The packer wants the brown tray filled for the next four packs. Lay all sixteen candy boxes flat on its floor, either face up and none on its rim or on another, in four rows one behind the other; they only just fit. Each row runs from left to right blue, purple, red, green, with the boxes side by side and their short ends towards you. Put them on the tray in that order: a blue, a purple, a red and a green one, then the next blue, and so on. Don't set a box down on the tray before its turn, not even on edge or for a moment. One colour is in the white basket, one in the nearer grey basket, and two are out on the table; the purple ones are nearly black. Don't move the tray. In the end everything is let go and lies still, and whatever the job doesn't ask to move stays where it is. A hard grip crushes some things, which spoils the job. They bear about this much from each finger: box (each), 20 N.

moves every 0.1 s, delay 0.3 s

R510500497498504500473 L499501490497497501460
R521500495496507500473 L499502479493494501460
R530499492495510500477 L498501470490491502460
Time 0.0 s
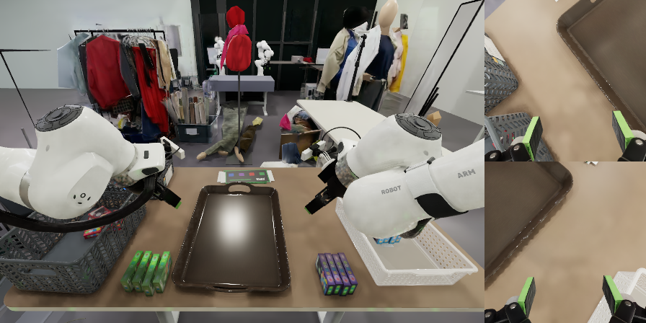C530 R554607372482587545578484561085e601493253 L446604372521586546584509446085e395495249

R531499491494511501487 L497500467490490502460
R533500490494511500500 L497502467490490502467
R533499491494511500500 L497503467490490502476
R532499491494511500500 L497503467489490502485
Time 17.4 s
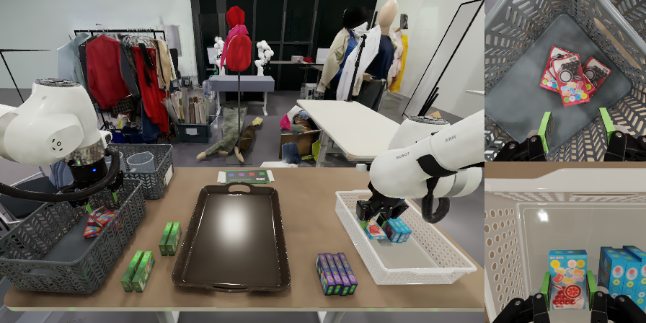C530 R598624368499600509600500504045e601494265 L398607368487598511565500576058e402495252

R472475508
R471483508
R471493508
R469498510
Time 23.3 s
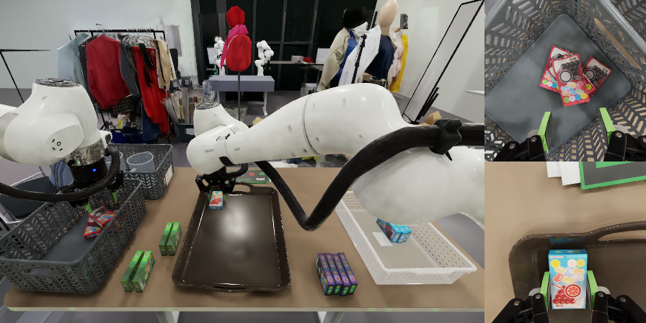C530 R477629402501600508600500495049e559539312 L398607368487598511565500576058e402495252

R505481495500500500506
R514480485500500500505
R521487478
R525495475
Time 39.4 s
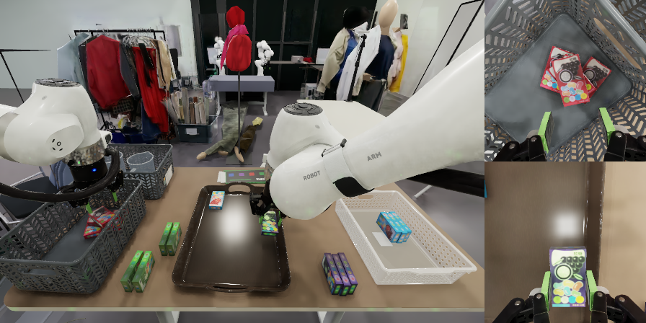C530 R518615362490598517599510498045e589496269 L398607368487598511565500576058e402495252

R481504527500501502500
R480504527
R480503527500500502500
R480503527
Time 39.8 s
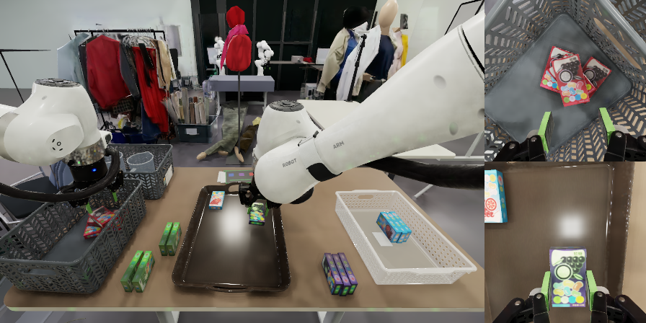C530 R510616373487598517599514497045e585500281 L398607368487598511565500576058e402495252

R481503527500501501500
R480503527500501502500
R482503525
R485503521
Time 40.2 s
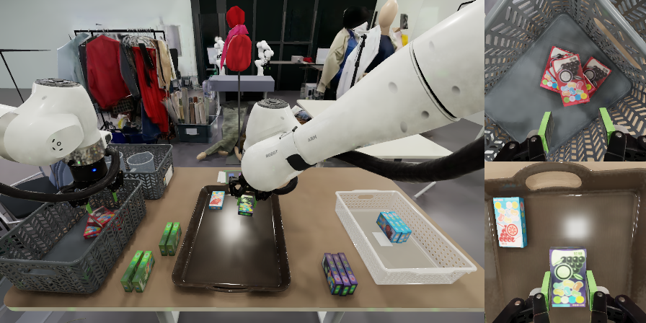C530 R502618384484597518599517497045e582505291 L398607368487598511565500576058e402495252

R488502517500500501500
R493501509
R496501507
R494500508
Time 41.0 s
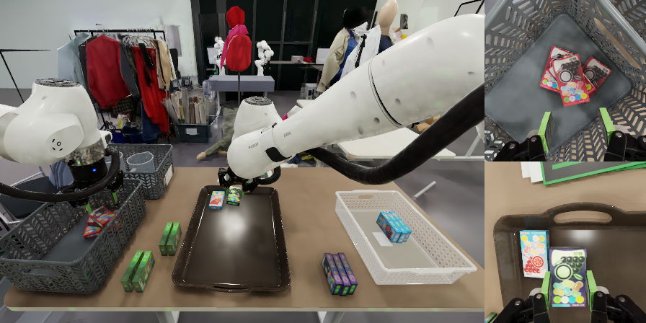C530 R492619397481597518598520496045e577513301 L398607368487598511565500576058e402495252

R496501507
R496501506
R498501504
hold
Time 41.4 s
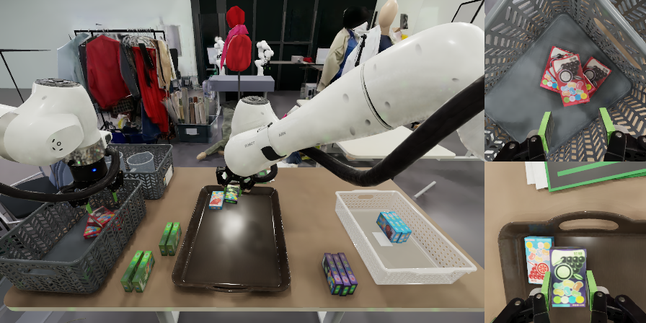C530 R491620399481596518598521496045e575515303 L398607368487598511565500576058e402495252

hold
hold
R500507499500499497500 L495507505501496500506
R501513497500498495500 L490514510501493500506
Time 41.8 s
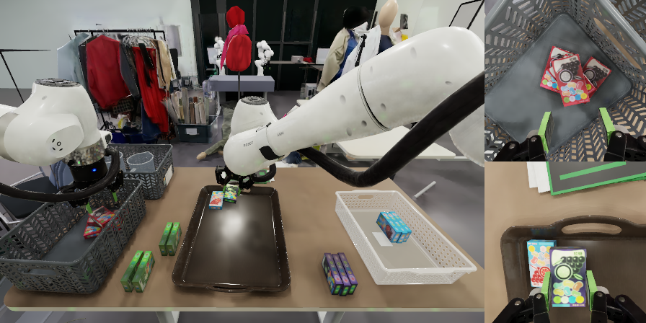C530 R490620400480596518598521495045e575517304 L398607368487598511565500576058e402495252

R499516498500499496500 L485522515500492500505
R500513501 L486524517500492500500
R501510502 L490520513500494500500
R500510501 L495518507
R498506503 L498514502
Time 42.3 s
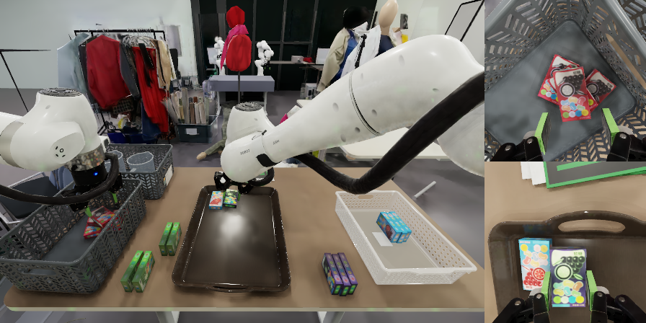C530 R490625399484597517599516497045e573518305 L394614371487599511558499582064e401495259

R497503505 L499513501
R498501505500501500507 L500508501
R499502502500501500507 L500503501
R500501501500500500505 L499499501500499501480
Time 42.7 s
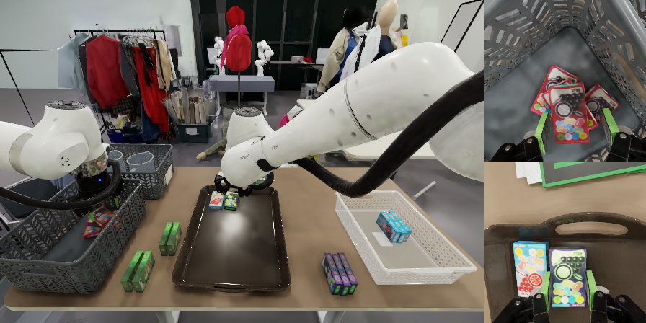C530 R490628400484597517599516497045e572520306 L392621374486599510555499584064e399496266

L499500500500499501480
R504490499500500500506 L500500500500500501483
R509482497500500499506 L500500500500500500492
R521481492499500499505
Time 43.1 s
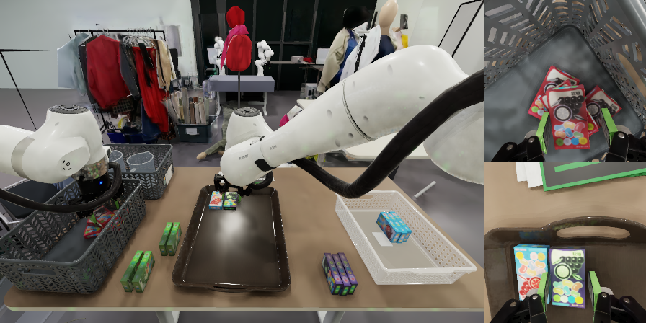C530 R489628401484597517599516497052e572520306 L392622374486599510554499584057e399496268

R529487489 L499499500
R533493489499499500500 L501488500499501500500
R532492489 L503477500
R525493489499499499500 L507466501499504501500
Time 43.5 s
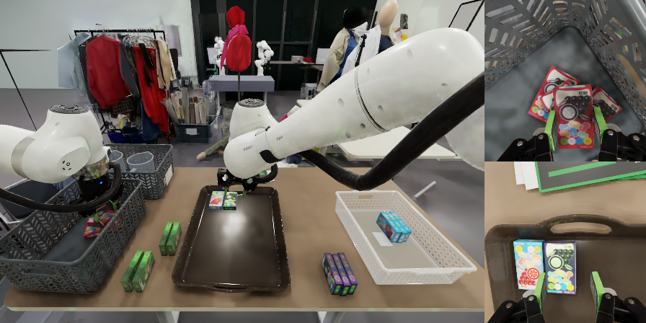C530 R495622399486598517599515497058e575516303 L392622374486598510554499584045e399496267

R522495491 L510465501500507502500
R519497492 L512466501499507501500
R512498495 L506480500499504500500
R513497494 L508480501499505500500
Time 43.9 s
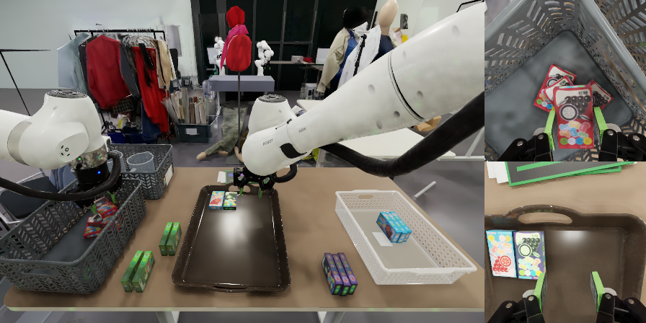C530 R508619395487598516599513498058e581509297 L394611375485598511559501581045e400495262

R515497493499500499500 L512476503500507501500
R522495492 L517465503499508501500
R513496495 L509477500499504501500
R517497493 L513486502499505501500
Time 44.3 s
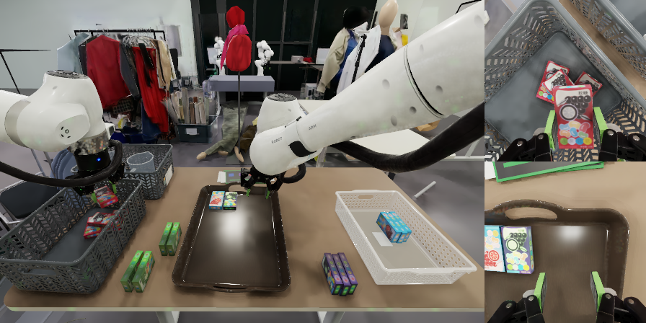C530 R513618394488598516599513498058e583506294 L397603376485598511565502576045e401495258

R525497491499499499500 L521487505499508501500
R535494489 L532484508499509502500
R532493488 L530490508499508502500
R531496488499499499500 L530501509499508501500
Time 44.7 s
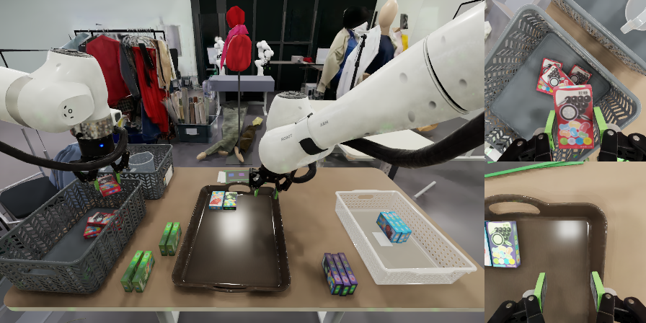C530 R521616391489598515599512498058e586503290 L403594377484598511572504570045e402495256

R532496489 L531504508499507501500
R532495489 L531505508499507502500
R531495488500499499500 L531506508499506502500
R531495488 L530506509500506501500
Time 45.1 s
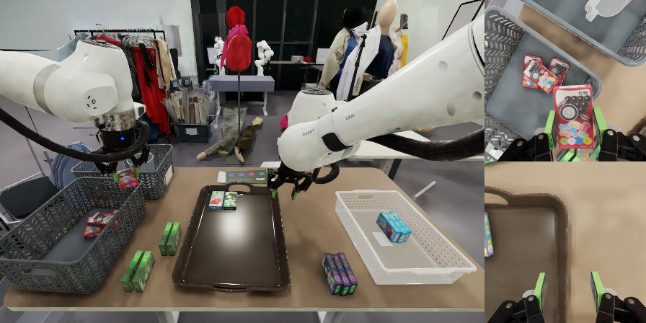C530 R535614387490599514599510498058e590499282 L416591380483598512580506560045e403495259

R531495489499500499500 L530506509500506501500
R532495489 L531506508500507502500
R532495489499499499500 L532507509499507502500
R531496488 L531507509499506501500
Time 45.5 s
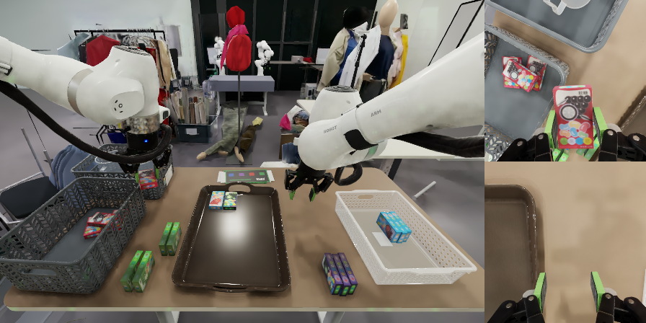C530 R548612383492599514600508499058e593496275 L430593383483598513585508552045e404496266

R532495488499499499500 L530506509499506501500
R532495489 L530506508500506502500
R531495489499500499500 L531506508500506502500
R531496489 L531507509499506502500
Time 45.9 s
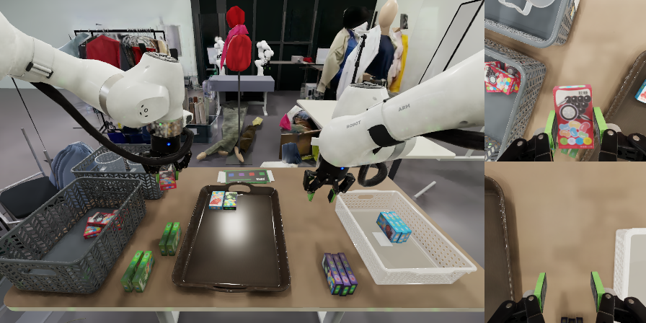C530 R562610379493599513600507500058e596494267 L443596386482598514590510542045e405498274

R532496488499499499500 L531507509499506502500
R532497489499499498500 L531508509499507502500
R532498489 L531508508500507501500
R532500489 L529509509500506501500
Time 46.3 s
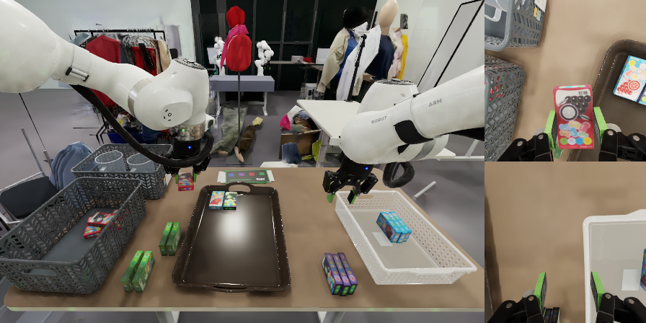C530 R575608375495599512600505500058e598493261 L456599389482597514593513533045e408500282

R533501488499499499500 L530510509500506502500
R532502489 L530512508499507502500
R532502490499499498500 L530512508499507502500
R533504489 L528512509499506502500
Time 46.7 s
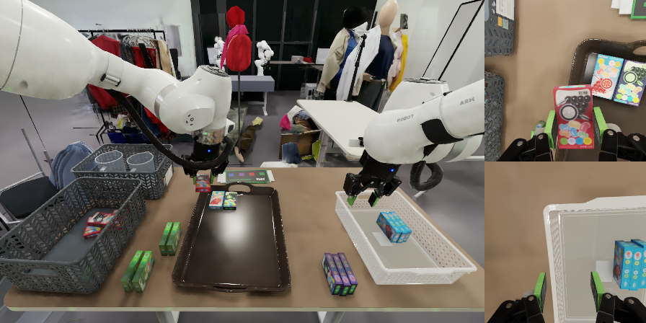C530 R589607371496599511600504500058e600493255 L469603392482597516596514523045e411505291

R532504488 L529513509500506502500
R531505489500499499500 L530515508500507501500
R532506490500499498500 L528515508500507501500
R518504494 L516508506500504501500
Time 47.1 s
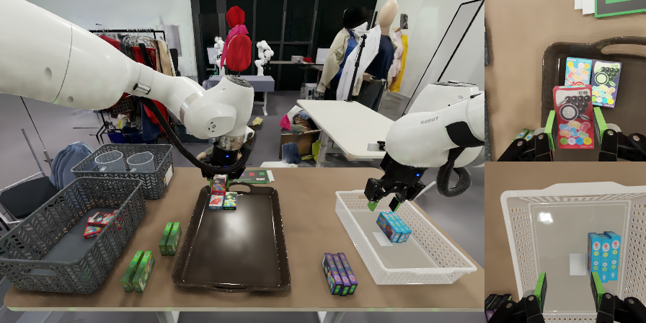C530 R602608367498600509600502501058e602493252 L481609395481597516598517513045e416511300

R516503495 L514507506500503502500
R517502494499500499500 L514506505500503502500
R522504492 L519509505499504501500
R512502496 L511507504
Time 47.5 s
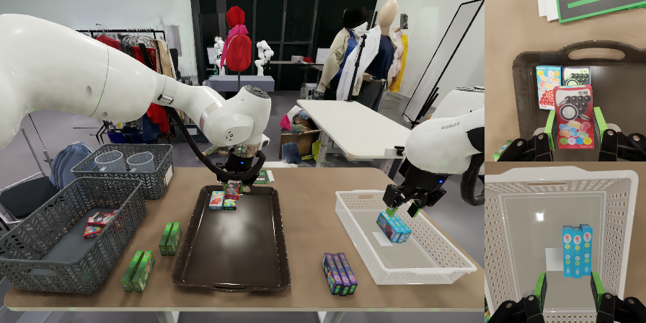C530 R612610363499600509600501502058e603493250 L491614397481597517598518505045e422518306

R502501499 L506503505500502501500
L507503503
L511505502500502501500
L508505503
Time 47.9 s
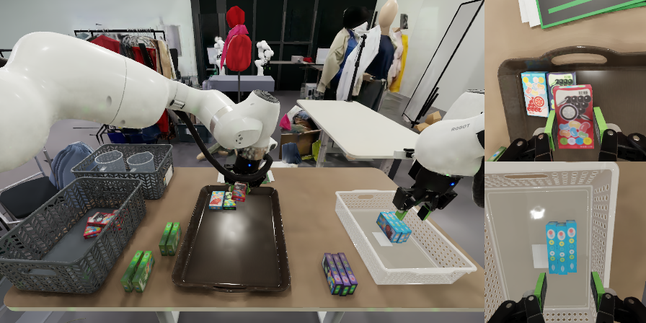C530 R618611361500600508600500501058e603493250 L496617399481597517598519501045e425522309

L505502503500502500500
L506502502
L507503502501502501500
L506504503
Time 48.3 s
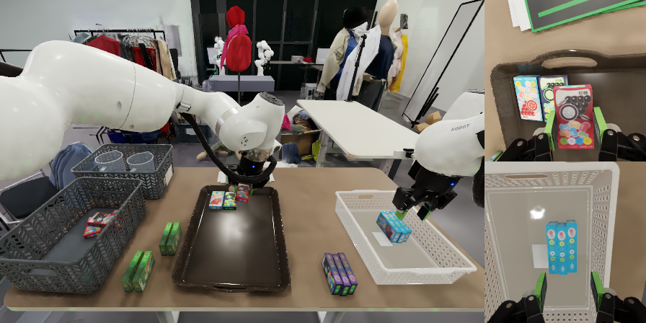C530 R618611361500600508600500502058e603493250 L500619399481597517598520499045e427525310

L503502502
hold
hold
hold
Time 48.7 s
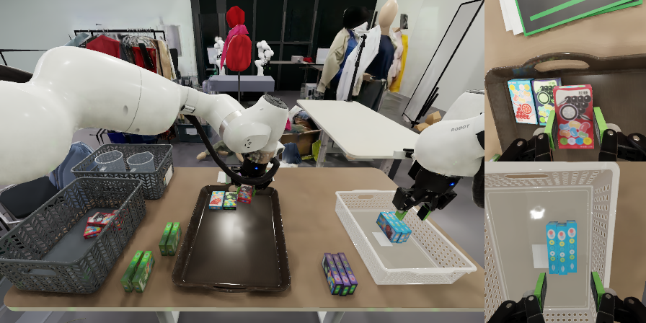C530 R618611361500600508600500502058e603493250 L502620400481596518598520497045e429526311

hold
L501507500500499501500
L501514500501497501500
L502517500501497500500
L501514501
L500510501
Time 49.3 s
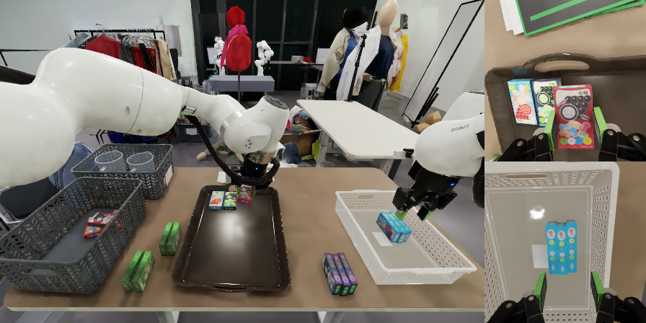C530 R618611361500600508600500502058e603493250 L502622400480596518598521498045e429527311

L500511501
L500508503
L498503505
L499500504500500500506
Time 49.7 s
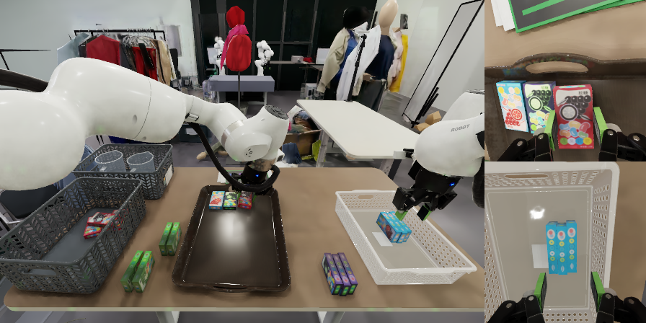C530 R618611361500600508600500502058e603493250 L502627400479596518598521500045e430529312

L500501502500500500506
L501501500500500500506
hold
R502505506500499496500 L497490497500500500507
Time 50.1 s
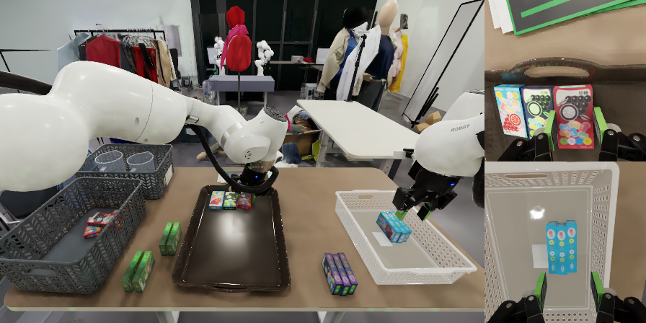C530 R618611361500600508600500502058e603493250 L502629401479596518598521500048e430530313

R504511513501499491500 L493481494500500499507
R504518517501500490500 L484480484499500498506
R504519516500500491500 L478487476498500497500
R505514510500500495500 L476494474498500496500
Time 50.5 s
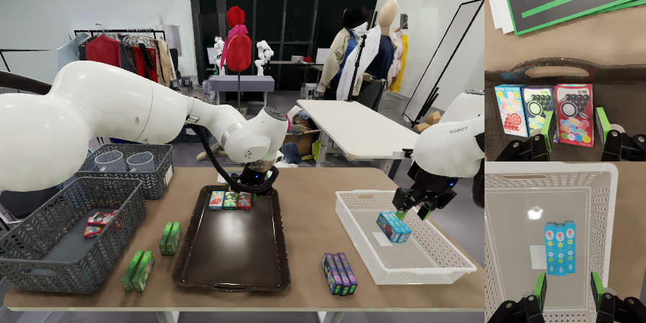C530 R619612363504600509600496503058e603493252 L501627401479596519598521500055e430528312

R502511506 L477493475499500496500
R501507501 L477492474499500497500
R500506500 L477493474498500497500
R500504501 L477494475498500496500
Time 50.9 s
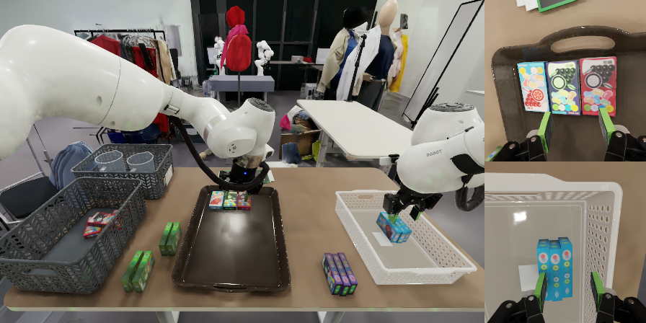C530 R620619368514599509599486503058e602493260 L493621392483597517598518500058e422517305

R499504501 L477495475499501496500
R497504500 L476496473499501496500
R495504500 L477495473499500496500
R486504500 L476495475499500496500
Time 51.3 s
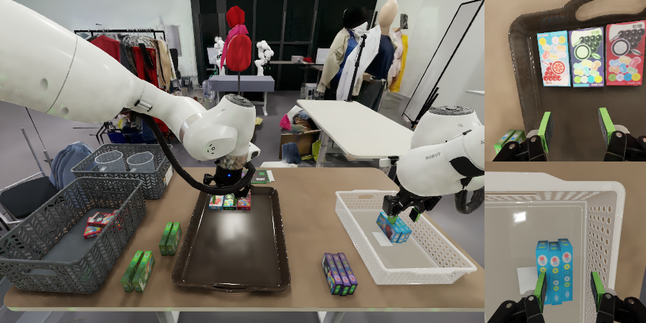C530 R620620368514599509599486503058e602493261 L483618383486598514599514500058e415508294

R479504499 L477496475499500497500
R475503498 L477497474498500497500
R477501498 L477496475498500497500
R485496498499500502500 L476496475499500497500
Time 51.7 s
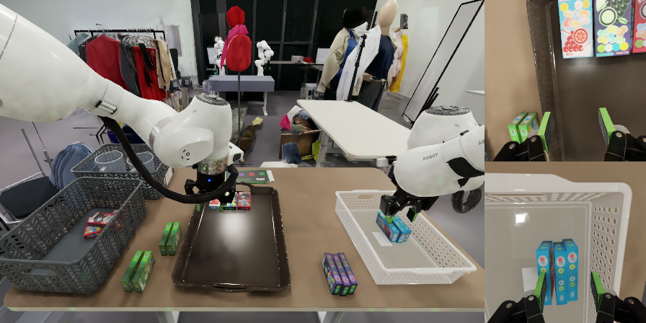C530 R617620368514599510599486503058e602493261 L473615372491599513600509499058e410501281

R490494495499500503500 L476496475500500497500
R494493492499500505500 L478497477500500497500
R492494492500500506500 L482498481
R491495492499500506500 L486498485499500498500
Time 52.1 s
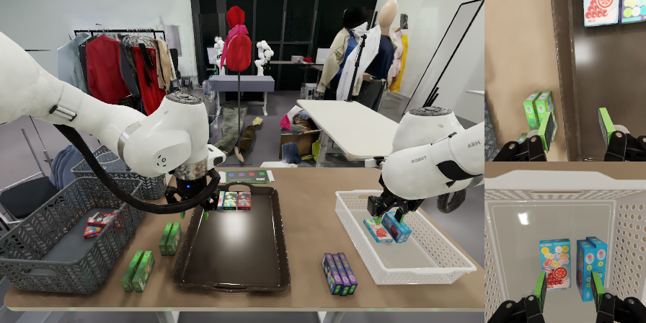C530 R609620367513599509599487503058e601493260 L464614362494599511600506499058e408497267

R495497496499499503500 L493499491
R496498497499499502500 L493499493
R496498498500500503500 L494500492499500498500
R495497496500500503500 L492499491
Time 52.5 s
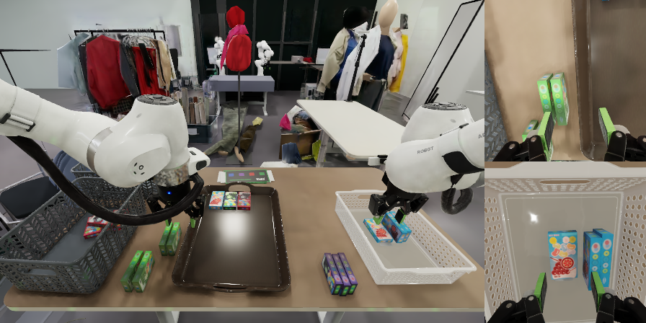C530 R606617364506599509600493503058e601493256 L457612355497599510600503499058e406495256

R496498496500500503500 L492499492
R496498497 L495500493
R497498498500500502500 L496500494500500498500
R496498497499499502500 L494499495
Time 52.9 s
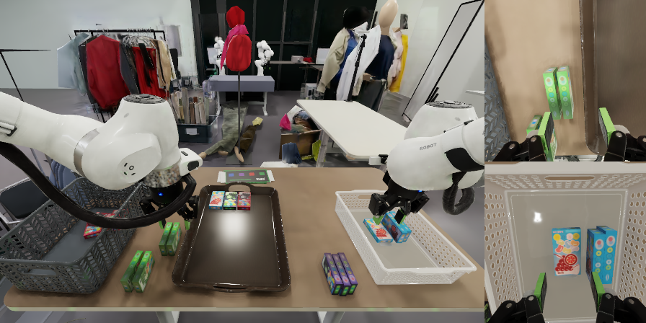C530 R605617363504600509600496503058e601493254 L454612353499600509600501499058e405495252

R496498497499499503500 L494499494
R498499499 L498500496
hold
hold
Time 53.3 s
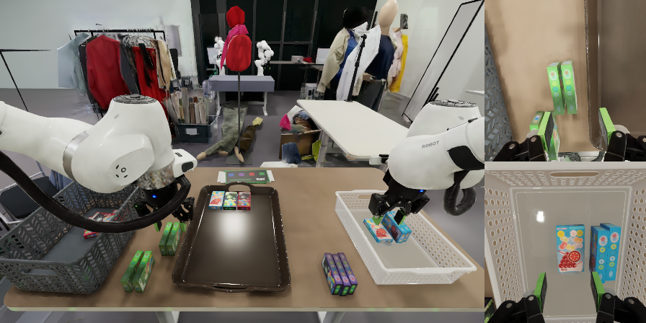C530 R604616362501600509600498503058e601493253 L452612351500600509600500499058e404495249

hold
hold
hold
hold
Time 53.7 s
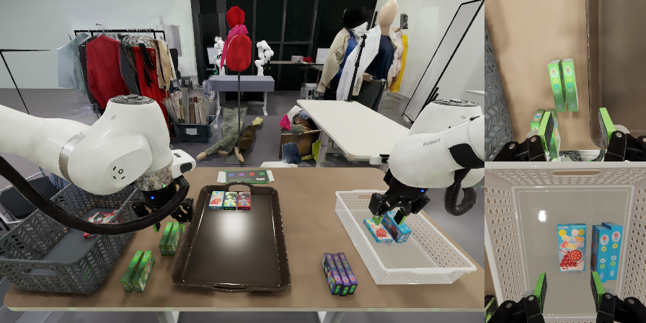C530 R603616362500600508600499503058e602493252 L452612350500600509600500499058e404495248

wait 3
L502505507502500496500
L504509514504499492500
L502509511503500493500
L502508507503500495500
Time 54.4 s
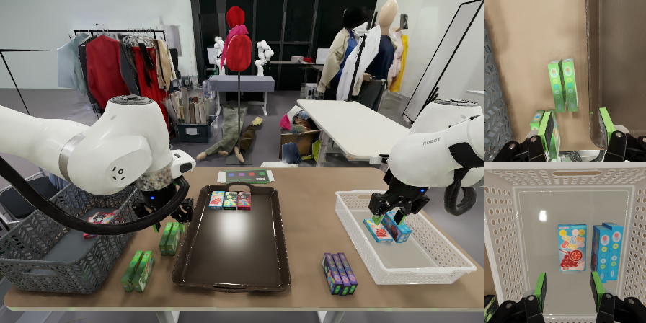C530 R603616362500600508600500503058e602493252 L452612350501600510600499499058e404495249

L504506506503499495500
L502509507503499495500
L501509506502500496500
L502506504
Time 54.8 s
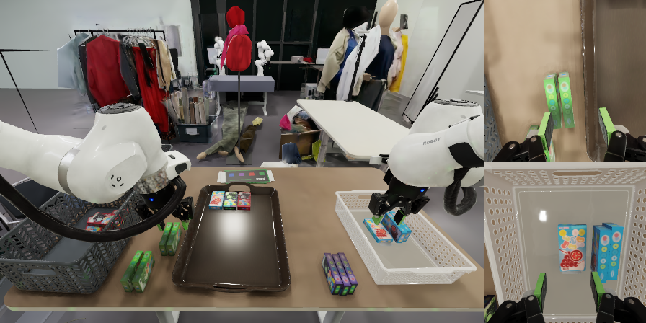C530 R603616362500600508600500503058e602493252 L453615355510598515599490500058e403495252

L501506501
L501507501
L501504501
L500503501
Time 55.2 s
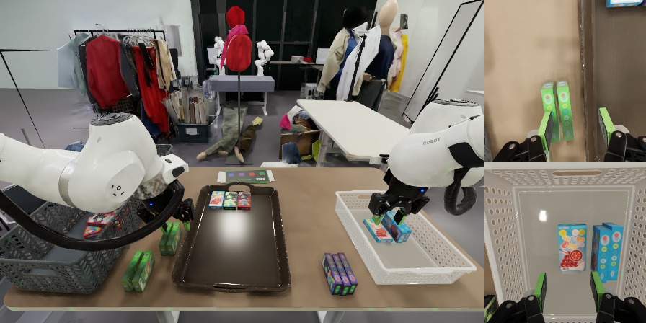C530 R603616362500600508600500503058e602493252 L454619357515597517599485500058e403495255

L500501500
L500502500
L500502500
hold
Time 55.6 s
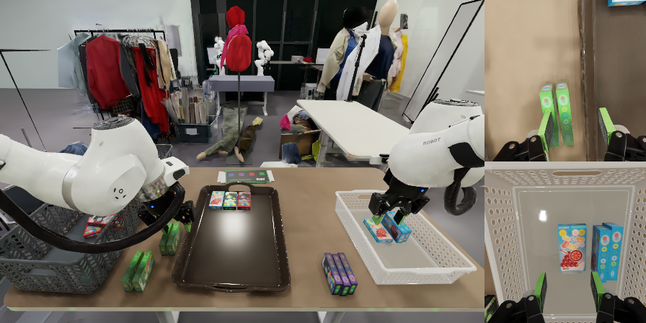C530 R603616362500600508600500503058e602493252 L454621357515597517599485500058e404495256

hold
hold
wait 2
L498502500
L496503500
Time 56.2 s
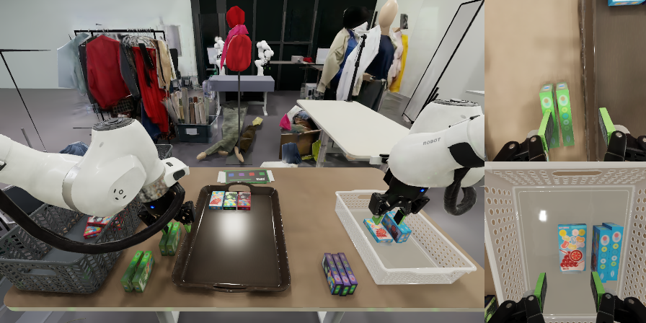C530 R603616362500600508600500503058e602493252 L454621357515597517599485500058e404495256

L487503500
L478503500
L472501499
L475499498
L488495499
L493492493500500503500
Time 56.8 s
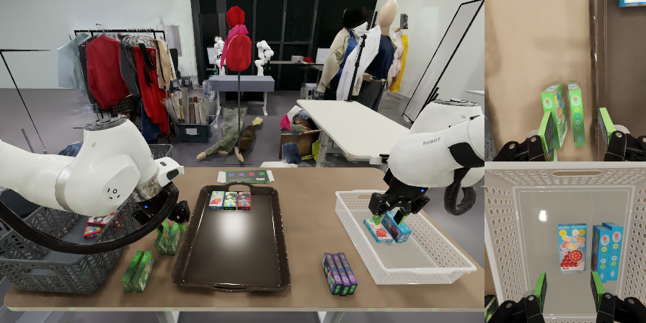C530 R603616362500600508600500503058e602493252 L448621358514597518599485500058e403495255

L496492488500500506500
L495491490500500505500
L494492493500500504500
L494495494500500504500
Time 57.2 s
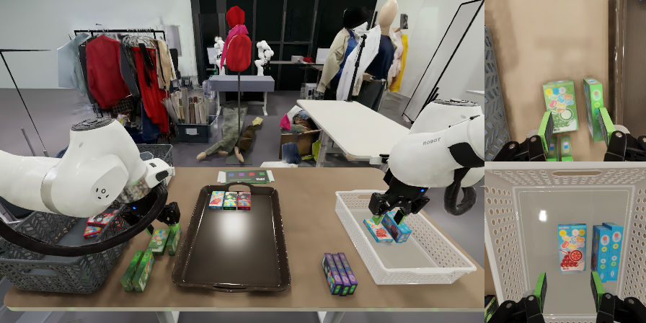C530 R603616362500600508600500503058e602493252 L443621356512598517599488500058e402495252

L495494493500500504500
L496493493500500504500
L495493494500499504500
L496494494500499504500
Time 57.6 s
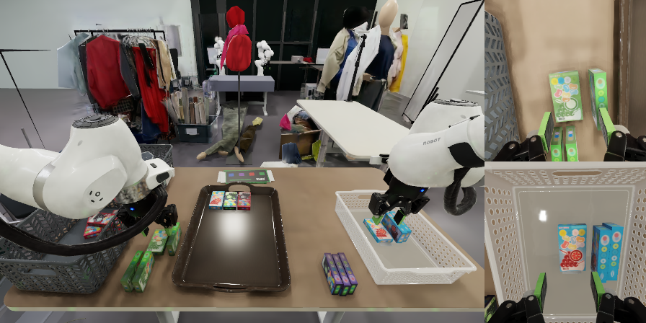C530 R603616362500600508600500503058e602493252 L441619353506598517600494500058e402495247

L496494495
L497496497
L498497499
L499498499
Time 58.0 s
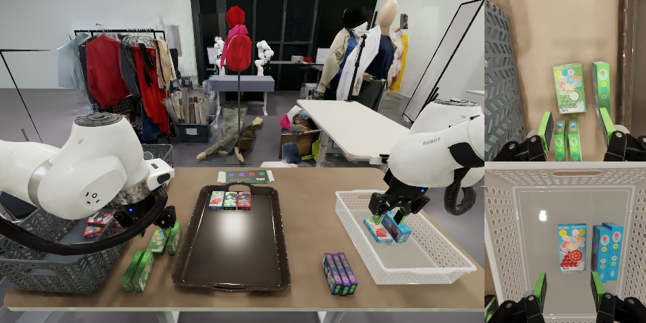C530 R603616362500600508600500503058e602493252 L440617351501598517600499500058e403496244

L499497500
L499497500
L499497500
L499498499
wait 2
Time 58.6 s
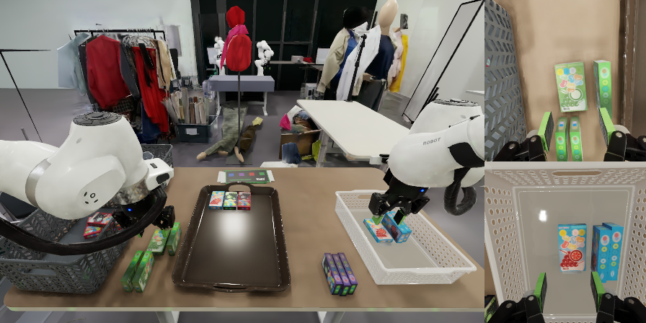C530 R603616362500600508600500503058e602493252 L440617350501598517600499500058e403496243

hold
L499504508500500500493
L499509515500501500493
L499518519500501500495
L500524516
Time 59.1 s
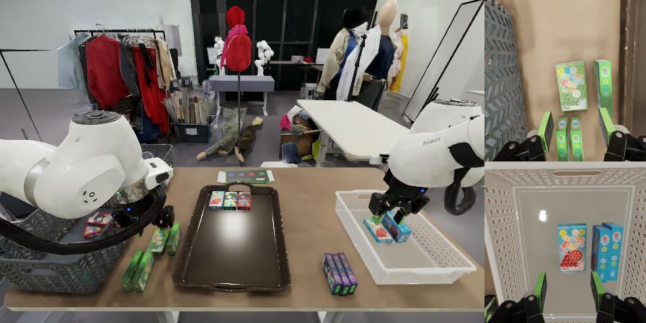C530 R603616362500600508600500503058e602493252 L439616350501598517600499500057e403496244

L500524509
L501522504
L501517501
L500514501
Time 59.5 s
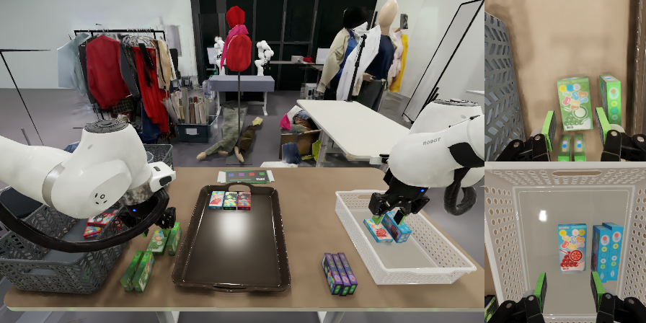C530 R603616362500600508600500503058e602493252 L439624356501599517600499499051e404495253

L499508501
L498504501
L497502501501500500494
L497502500501500500494
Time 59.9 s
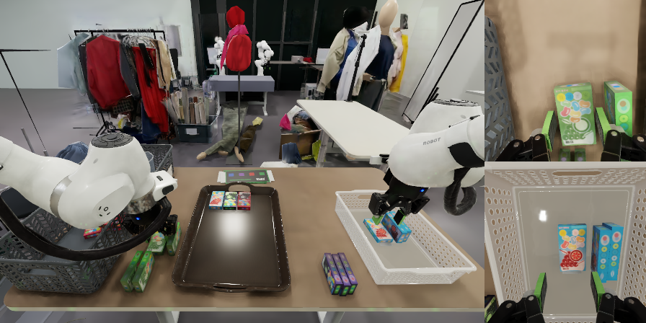C530 R603616362500600508600500503058e602493252 L438630356501599517600499499051e405495260

L498502500500500500494
hold
L499489500
L500477500
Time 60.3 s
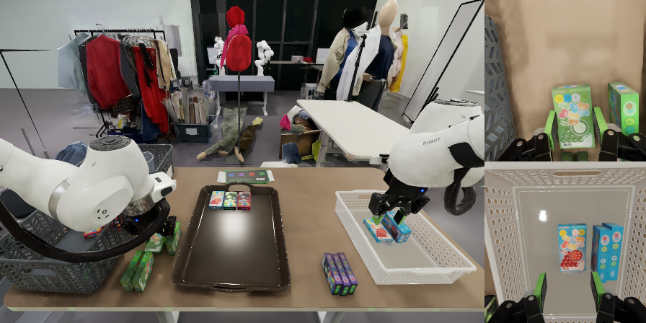C530 R603616362500600508600500503058e602493252 L438631357501598517600499500045e405495260

L508463503500500502500
L515459506500501504500
L523471512500501504500
L525483515500500503500
